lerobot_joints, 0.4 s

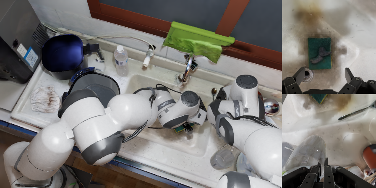R joints -12 9 10 -133 -21 136 -65, 495 -369 125, -7 -22 -97, 98 -21 -3, 8. L joints -41 40 -4 -107 0 151 8, 456 -163 2, 2 -9 -100, -79 -61 4, 88. Camera 87 -59 1193, 35 12 -93, 32 -95 0
{"right_j1.pos": -12.4, "right_j2.pos": 9.0, "right_j3.pos": 9.7, "right_j4.pos": -133.1, "right_j5.pos": -21.4, "right_j6.pos": 136.2, "right_j7.pos": -65.4, "right_grip.pos": 9, "left_j1.pos": -41.1, "left_j2.pos": 40.1, "left_j3.pos": -3.9, "left_j4.pos": -106.8, "left_j5.pos": -0.2, "left_j6.pos": 151.0, "left_j7.pos": 7.7, "left_grip.pos": 100}

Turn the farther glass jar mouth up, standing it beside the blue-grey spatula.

{"right_j1.pos": -12.1, "right_j2.pos": 12.1, "right_j3.pos": 8.9, "right_j4.pos": -131.6, "right_j5.pos": -24.3, "right_j6.pos": 138.3, "right_j7.pos": -62.7, "right_grip.pos": 0, "left_j1.pos": -42.8, "left_j2.pos": 44.2, "left_j3.pos": -1.4, "left_j4.pos": -101.0, "left_j5.pos": 1.4, "left_j6.pos": 146.8, "left_j7.pos": 5.9, "left_grip.pos": 100}
